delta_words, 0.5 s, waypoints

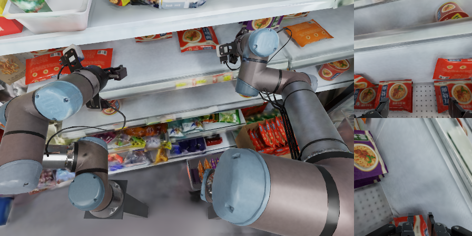R 229 584 668, -3 68 73, -33 68 -65, 24. L -244 498 476, 3 55 84, -100 1 2, 88. Camera 678, -1 87 48, 100 2 0

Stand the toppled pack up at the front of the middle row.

R left 116 down 35 away 20 tipaway 11 ccw 20 tipright 15 close 24
